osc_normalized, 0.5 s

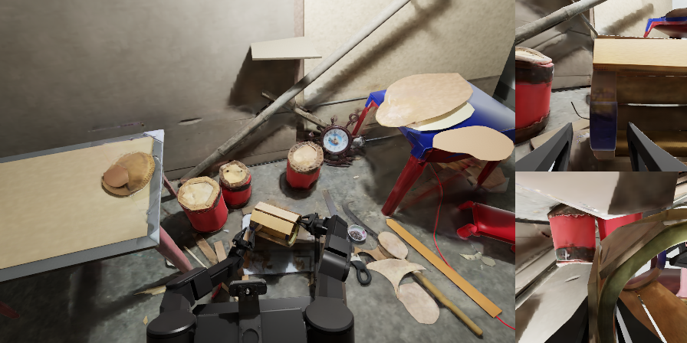R 564 -252 236, 46 82 -35, -85 52 9, 20. L 527 10 228, 87 -47 13, -49 -86 14, 48. Camera -94 -33 1430, 65 -1 -76, -5 -100 -3

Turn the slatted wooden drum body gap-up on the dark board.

[0.000, 0.000, 0.000, 0.000, 0.000, 0.000, 1.00, 0.077, -0.043, 0.008, 0.002, 0.000, 0.004, 0.03]
